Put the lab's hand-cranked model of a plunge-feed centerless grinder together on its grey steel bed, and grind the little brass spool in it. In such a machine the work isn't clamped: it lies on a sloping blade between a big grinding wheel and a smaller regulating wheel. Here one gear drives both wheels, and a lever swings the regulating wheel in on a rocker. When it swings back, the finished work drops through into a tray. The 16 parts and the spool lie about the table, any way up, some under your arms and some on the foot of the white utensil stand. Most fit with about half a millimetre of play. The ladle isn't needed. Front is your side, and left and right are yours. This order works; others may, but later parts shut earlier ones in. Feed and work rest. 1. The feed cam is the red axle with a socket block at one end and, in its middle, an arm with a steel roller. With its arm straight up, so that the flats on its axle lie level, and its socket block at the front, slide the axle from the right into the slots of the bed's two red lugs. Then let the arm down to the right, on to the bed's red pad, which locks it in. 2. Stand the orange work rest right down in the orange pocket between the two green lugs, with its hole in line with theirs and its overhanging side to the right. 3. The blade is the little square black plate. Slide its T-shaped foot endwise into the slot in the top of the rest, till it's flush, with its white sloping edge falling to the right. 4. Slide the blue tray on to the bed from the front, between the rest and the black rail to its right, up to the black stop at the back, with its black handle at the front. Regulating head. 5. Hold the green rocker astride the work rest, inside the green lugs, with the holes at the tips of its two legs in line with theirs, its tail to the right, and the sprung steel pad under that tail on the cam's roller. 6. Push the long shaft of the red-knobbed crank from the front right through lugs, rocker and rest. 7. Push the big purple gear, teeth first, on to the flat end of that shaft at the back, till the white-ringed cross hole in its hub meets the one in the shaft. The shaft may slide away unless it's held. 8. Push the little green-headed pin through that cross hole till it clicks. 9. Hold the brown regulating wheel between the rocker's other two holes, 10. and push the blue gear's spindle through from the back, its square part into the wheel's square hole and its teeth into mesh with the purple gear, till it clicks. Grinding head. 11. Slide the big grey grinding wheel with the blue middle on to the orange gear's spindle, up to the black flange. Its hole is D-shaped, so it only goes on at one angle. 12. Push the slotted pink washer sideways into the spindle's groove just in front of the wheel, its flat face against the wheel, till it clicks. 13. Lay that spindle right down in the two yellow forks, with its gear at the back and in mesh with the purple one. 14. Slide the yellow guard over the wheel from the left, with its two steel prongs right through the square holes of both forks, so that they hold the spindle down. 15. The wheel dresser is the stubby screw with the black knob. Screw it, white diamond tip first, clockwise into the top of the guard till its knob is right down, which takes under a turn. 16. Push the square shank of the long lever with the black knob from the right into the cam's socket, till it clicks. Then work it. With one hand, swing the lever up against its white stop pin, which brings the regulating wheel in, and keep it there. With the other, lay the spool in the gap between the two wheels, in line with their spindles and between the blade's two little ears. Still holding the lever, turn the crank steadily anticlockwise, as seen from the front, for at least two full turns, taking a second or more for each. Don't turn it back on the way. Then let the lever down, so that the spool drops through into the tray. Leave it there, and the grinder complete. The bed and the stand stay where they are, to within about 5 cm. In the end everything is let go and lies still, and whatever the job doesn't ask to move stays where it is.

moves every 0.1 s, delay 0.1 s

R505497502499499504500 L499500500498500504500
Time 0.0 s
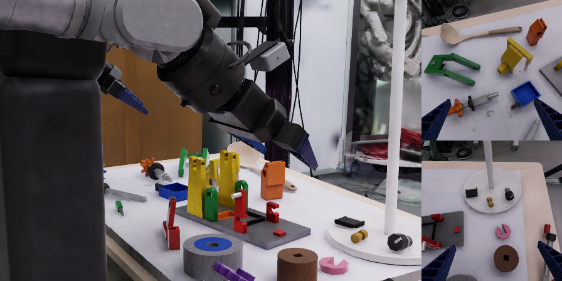C512 R530552462564560548558503419103e437485392 L466552579577561518521501402103e362467551

R509495504499499508500 L498499500497499509500
R513491506499499506500 L500496500498500508500
R512492506498499507500 L501496499497500508500
R513491506499499509500 L499498500497500510500
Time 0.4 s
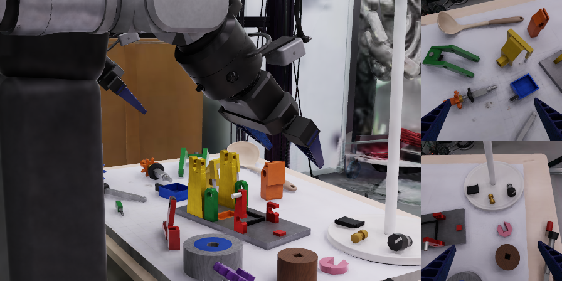C512 R533551463555570547558508419103e446491390 L464552578568572515523499403103e363465555

R515489507499498508500 L501496500497500510500
R513492505498499506500 L501496500498500507500
R512492505498499506500 L501496500498500507500
R512492505498499508500 L499498499497499510500
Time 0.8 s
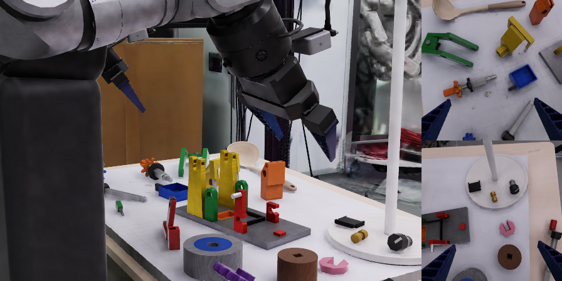C512 R537548465545577546558514420103e461498390 L463552578558581512524497403103e366464562

R515491505498499508500 L501496500497500510500
R513493504499499506500 L502496500498500507500
R513493501498499508500 L500496501498499509500
R512493498496499512500 L498497499496499513500
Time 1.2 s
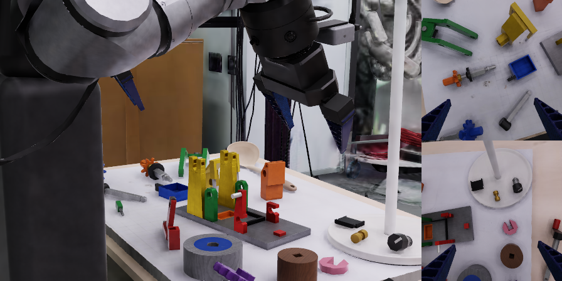C512 R540546467535582545558518420103e475502392 L463551578548587509526496403103e371463569

R514491498497500509500 L501497500497500511500
R504496495498500507500 L500498501498500510500
R494500491497500508500e520488489 L498498500497499510500
R490502489497500510500e521484485 L499497501497499510500
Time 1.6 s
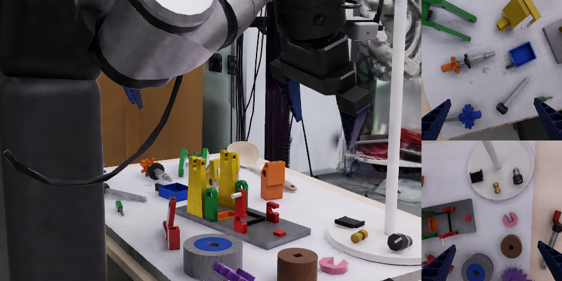C512 R542544465523588541555523420103e489502394 L462550577532595505528495404103e380462579

R493502492497499507500 L500498501498499508500
R493502493497500507500 L500499501499500508500
R491501493497500508500e516486490 L498499500498500509500
R492501493497500507500e517482486 L499498501498499509500
